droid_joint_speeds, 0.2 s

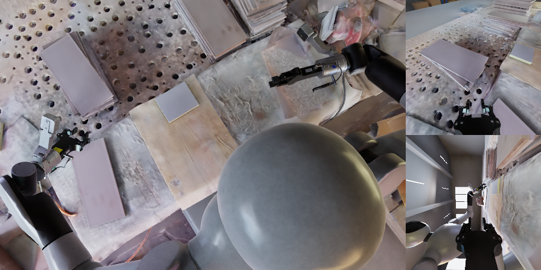R joints -36 69 8 -92 99 56 66, 288 -257 205, 25 97 0, 1 0 -100, 34. L joints -22 51 16 -70 -10 20 -66, 486 358 66, 41 -53 -74, -79 -61 1, 34. Camera 134 84 1100, 13 -8 -99, -50 -87 0

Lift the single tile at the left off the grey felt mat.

[0.00, 0.00, 0.00, 0.00, 0.00, 0.00, 0.00, 0.52, 0.09, 0.05, -0.04, -0.06, -0.06, -0.01, 0.02, 0.51]
